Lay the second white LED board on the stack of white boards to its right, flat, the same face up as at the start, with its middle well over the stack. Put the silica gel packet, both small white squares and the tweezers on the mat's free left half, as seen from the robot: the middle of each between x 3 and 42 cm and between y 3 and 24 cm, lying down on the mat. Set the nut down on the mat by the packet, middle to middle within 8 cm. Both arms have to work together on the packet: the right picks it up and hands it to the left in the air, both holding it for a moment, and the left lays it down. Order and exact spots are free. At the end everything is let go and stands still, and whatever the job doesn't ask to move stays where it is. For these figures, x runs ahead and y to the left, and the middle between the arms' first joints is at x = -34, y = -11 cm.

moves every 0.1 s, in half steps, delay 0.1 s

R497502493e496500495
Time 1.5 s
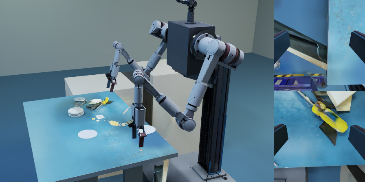C520 R452693783476597490466501594078e516680824 L502688586498600500463500593078e563667601

R488510475497504495500e487498482
R473518448495508489500e471496463
R461524423494508487500e461492445
R456526403493510486500e452486432
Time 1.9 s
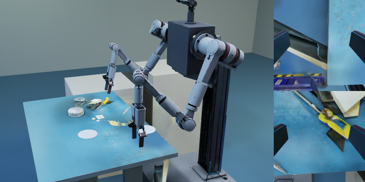C520 R447695776481597488471506596078e512679818 L502688585498600500463500593078e563667601

R456526388494510483500e445478422
R456526379498510481500e439470414
R459522376501510484500e440462411
R466520377507510486500e443456412
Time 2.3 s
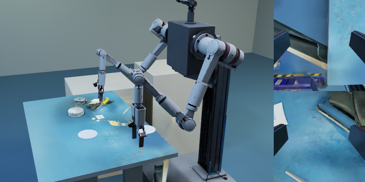C520 R438701755491599486480512597078e502675804 L502688585498600500463500593078e563667601

R471512383510508489500e445450413
R477508400512508492500e454450422
R482506416514508496500e461452432
R488502437513504498500e470458446
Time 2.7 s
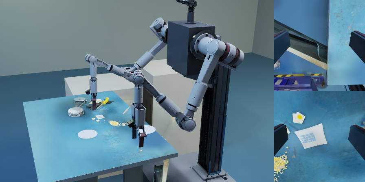C520 R431704728499600493491507599078e490664784 L502688585498600500463500593078e563667601

R491500458511502499500e479468459
R495502476506502499500e488478475
R498500492e496492491
hold
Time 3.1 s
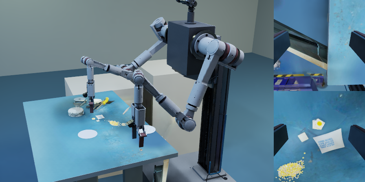C520 R430704719500600498493502600078e486658776 L502688585498600500463500593078e563667601

hold
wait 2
R501510502503500501490
R503518501502500499490
R503514501500500500492
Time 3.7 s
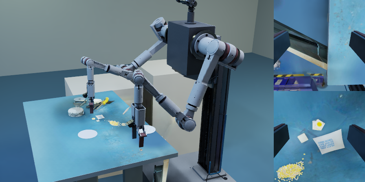C520 R430705720500600499493501600073e486658776 L502688585498600500463500593078e563667601

R501512502500500500488
R503514501500500500489
R503516501500500500493
R501510502
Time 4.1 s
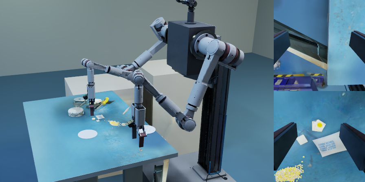C520 R430708719500600499493501600058e488660777 L502688585498600500463500593078e563667601

R501508502500500500484
R501510502500502500484
R503510501500500500490
R503510501
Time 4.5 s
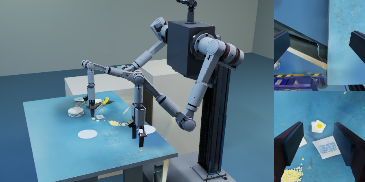C520 R430710720500600499494501600042e488660777 L502688585498600500463500593078e563667601

R501508502
R500506500502500499495
R500506500502502499495
R503506501
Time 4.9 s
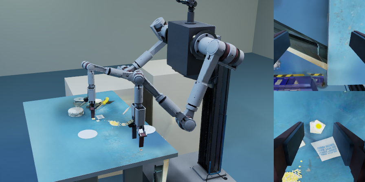C520 R431712720501600500494500600041e489661777 L502688585498600500463500593078e563667601

R501506502
R500506500
R500506500
R501506502
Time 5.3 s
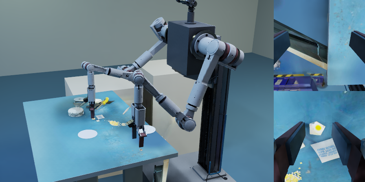C520 R430713720500600500494500600038e489661777 L502688585498600500463500593078e563667601

R501504502
hold
R500504500
R500506500
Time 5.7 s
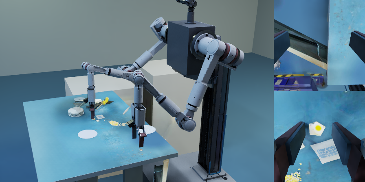C520 R430714720500600500494500600038e489661777 L502688585498600500463500593078e563667601

R501506502
R501504502
R500504500
R500506500
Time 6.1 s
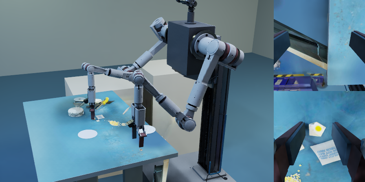C520 R430715720500600500494500600038e489661778 L502688585498600500463500593078e563667601

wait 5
R502502499
hold
R502502499
R501504497
R501506497
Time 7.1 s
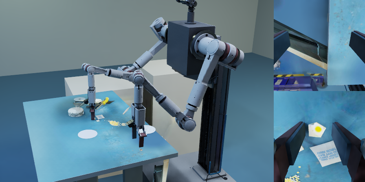C520 R430716720500600500494500600038e490662778 L502688585498600500463500593078e563667601

R500506500
R501504502
R500502500500500500477
R500500500500500500477
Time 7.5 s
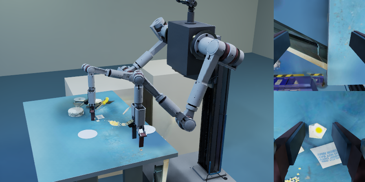C520 R430716720500600500494500600034e490662778 L502688585498600500463500593078e563667601

R504502500500500500484
R502500499500500500491
R503502501500500500491
R502502499500500500491
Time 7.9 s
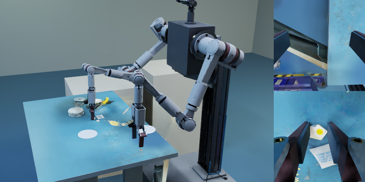C520 R430716720499600500495500600024e490662778 L502688585498600500463500593078e563667601

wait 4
R501498502
R501492502
R502486499
R501480497
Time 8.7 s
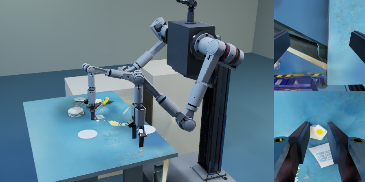C520 R431716721500600501495499600024e490662778 L502688585498600500463500593078e563667601

R499476498
R497474499
R500476500
R500488500
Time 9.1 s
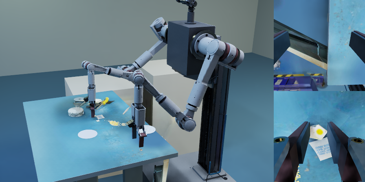C520 R431711721500600501494499600024e489661777 L502688585498600500463500593078e563667601

hold
hold
hold
R498500486497494504490e499500498
R495500452494482510490e499498494
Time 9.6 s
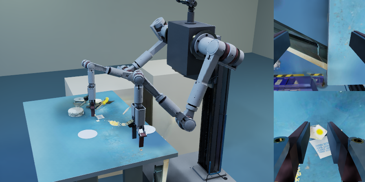C520 R431710720500600500494500600024e488660777 L502688585498600500463500593078e563667601

R496500407490466520490e500496487
R503498366486452527490e500494482
R521498335483442530490e500492478
R541496319480436534490e500492478
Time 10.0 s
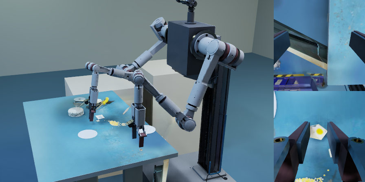C520 R430709696485598488465506593024e489659774 L502688585498600500463500593078e563667601

R564496313478434533490e500490478
R590502320481434529490e499490479
R604506340482438526490e499488479
R605506366482446522490e499490483
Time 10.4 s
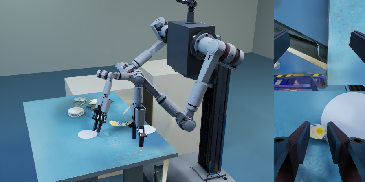C520 R442709660475590464427507568024e489658770 L502688585498600500463500593078e563667601

R598510398486454518490e498490486
R576508431491466513490e498492487
R545506463495482509490e499496494
R516504488499494503490e499498498
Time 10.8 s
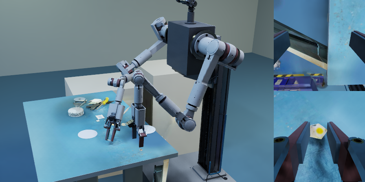C520 R464710636479581445407501536024e488656767 L502688585498600500463500593078e563667601

hold
hold
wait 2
R498508501
R500516500
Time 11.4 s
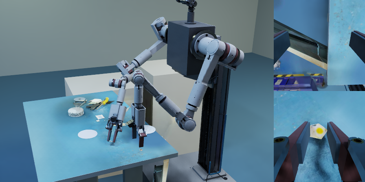C520 R466710635480581445406500535024e488656766 L502688585498600500463500593078e563667601

R500516500e532524498
R500514500e538526495
R506514499
R504512500
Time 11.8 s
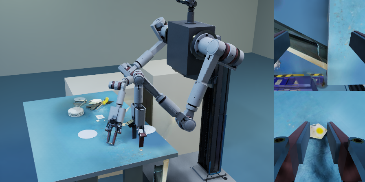C520 R465714635479581445406500535024e493659766 L502688585498600500463500593078e563667601

R500504500
R500502500500500500514
R500502500500500500511e511508499
R501502502500500500508e511508499
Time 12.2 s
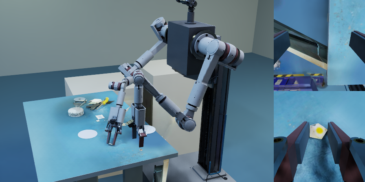C520 R465714635480581445406500535030e493659766 L502688585498600500463500593078e563667601

hold
hold
hold
R500492500
R500486500
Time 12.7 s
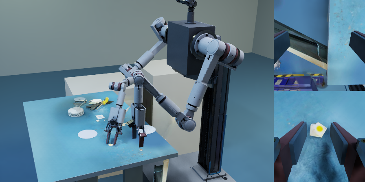C520 R465715635480581445406500535033e494660766 L502688585498600500463500593078e563667601

R499480498500500500515
R499472498500500500515
R498470496498500501510
R498482496
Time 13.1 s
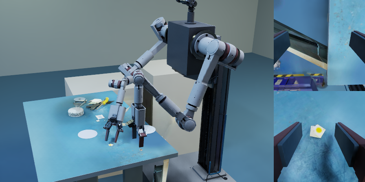C520 R465711635480581445406500535047e494659765 L502688585498600500463500593078e563667601

R500496500
hold
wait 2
R497498504e499500498
R491500509503498501500e500500500
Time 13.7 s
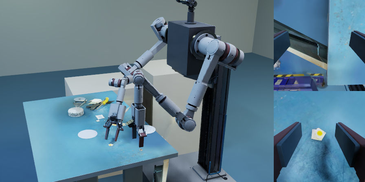C520 R465709635480581444406500535047e493659765 L502688585498600500463500593078e563667601

R484500518505494502500e501500502
R478500528508492503500e500502504
R471502536511490504500e499504507
R466502545511488504500e499504512
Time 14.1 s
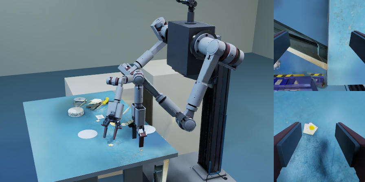C520 R462708638481582447405497531047e493659766 L502688585498600500463500593078e563667601

R462502556512486503500e498506514
R459504564514482502500e499508516
R458502566514480502500e499508516
R460502574513480500500e498508519
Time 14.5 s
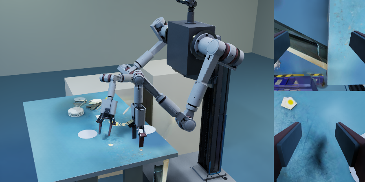C520 R455709650485587453402492518047e493660768 L502688585498600500463500593078e563667601

R463504580511478499500e498510523
R464504583511476499500e498510523
R468504586512474497500e499508521
R472502586509474496500e499506521
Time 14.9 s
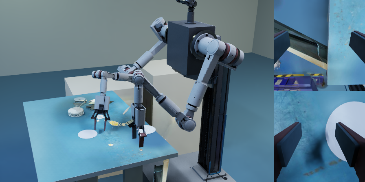C520 R446710669494592461401491495047e492662773 L502688585498600500463500593078e563667601

R477500586506474495500e498508523
R481500586504472494500e498508523
R484500583502474495500e498506523
R488500577502476495500e499506521
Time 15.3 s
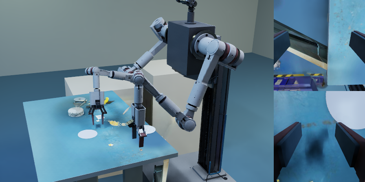C520 R442710688505594465404495473047e492663778 L502688585498600500463500593078e563667601

R493498574499476494500e498504519
R494496567497478493500e498506519
R496498562497482495500e499504516
R497498550498484496500e500504513
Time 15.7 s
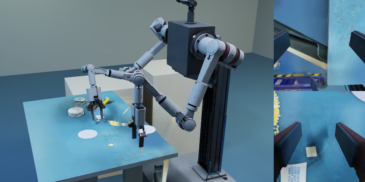C520 R440710703515593467410499456047e491664782 L502688585498600500463500593078e563667601

R501500539498486496500e499502512
R499498527496492497500e500502509
R500498518e501502506
R499500507e499500503
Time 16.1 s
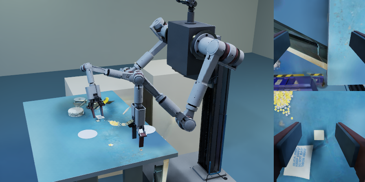C520 R440709711520592466414500448047e491665784 L502688585498600500463500593078e563667601

hold
hold
hold
hold
R500506500500498500483
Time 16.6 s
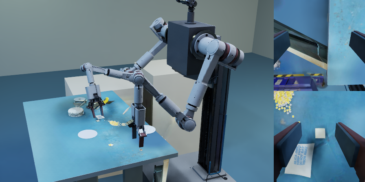C520 R440709711520592466414500448047e491665784 L502688585498600500463500593078e563667601

R499510498500498500483
R499512498500498500489
R499510498
R499508498
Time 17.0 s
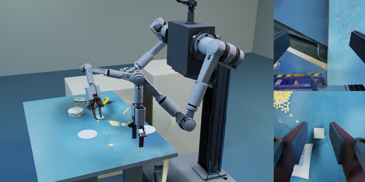C520 R440711711520592466415500447031e491665784 L502688585498600500463500593078e563667601

R499508498
R499508498
R500506500
R500506500
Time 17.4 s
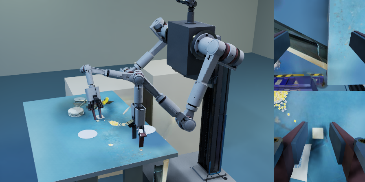C520 R439712711521592466415500447031e491665784 L502688585498600500463500593078e563667601

R500506500
R501506502
R500506500
R500504500
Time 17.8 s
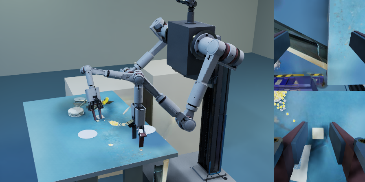C520 R440713711521592466415500447031e491665784 L502688585498600500463500593078e563667601

R500504500
R500504500
R501504502
R500506500
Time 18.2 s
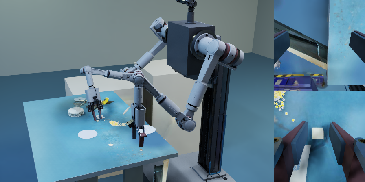C520 R439714711521592466415500447031e491665784 L502688585498600500463500593078e563667601

R500504500
R500504500
R500504500
R503504501
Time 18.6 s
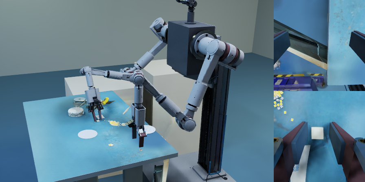C520 R439715711521592466415500447031e492666785 L502688585498600500463500593078e563667601

R500504500
R500502500500500500470
R500502500500498500470
R500502500500500500481
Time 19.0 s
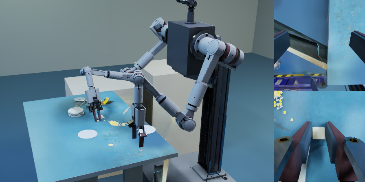C520 R439715711521592466415499447018e492666785 L502688585498600500463500593078e563667601

R500502500500500500484
R501502502500500500484
R501502502500500500484
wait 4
R500496500502500499509
R502492499
R500486500
